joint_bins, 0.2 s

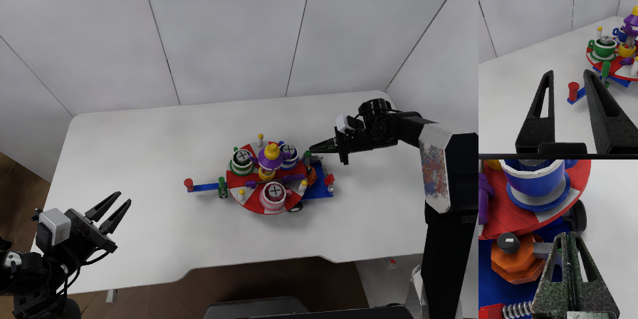R joints -2 131 -95 36 67 -71, 435 -186 99, 14 90 -42, 99 -15 -1, 0. L joints 23 79 -8 -74 -61 -2, 268 285 220, 78 -63 0, -63 -78 0, 23. Camera 73 61 688, 51 -5 -86, -9 -100 0

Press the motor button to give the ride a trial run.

128 128 130 126 128 128 0 128 128 128 128 128 128 62
